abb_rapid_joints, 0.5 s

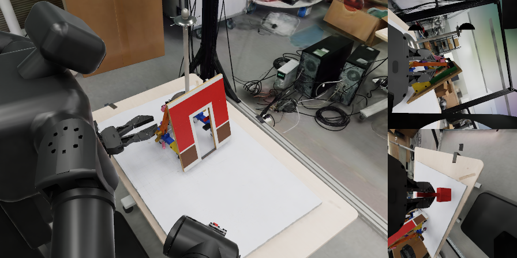R joints -103 -116 134 -142 109 -42 6, 246 -270 111, 41 39 -83, -49 86 16, 14. L joints 29 46 -37 -110 -11 -26 54, 310 157 176, 98 -13 13, -9 -95 -28, 28. Camera -52 -630 977, 40 59 -70, 83 -56 0
T_ROB_R: MoveAbsJ [-103.0,-115.7,134.1,-142.3,109.0,-41.5,5.6], vmax, fine, tool0;
T_ROB_R: g_MoveTo 14.2;
T_ROB_L: MoveAbsJ [28.8,46.5,-37.1,-109.6,-10.8,-26.2,54.4], vmax, fine, tool0;
T_ROB_L: g_MoveTo 28.1;

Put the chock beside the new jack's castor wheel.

T_ROB_R: MoveAbsJ [-107.3,-94.1,131.4,-130.0,66.7,-47.9,27.1], vmax, fine, tool0;
T_ROB_R: g_MoveTo 0.0;
T_ROB_L: MoveAbsJ [19.9,55.0,-37.3,-94.5,-15.2,-50.4,46.8], vmax, fine, tool0;
T_ROB_L: g_MoveTo 35.3;
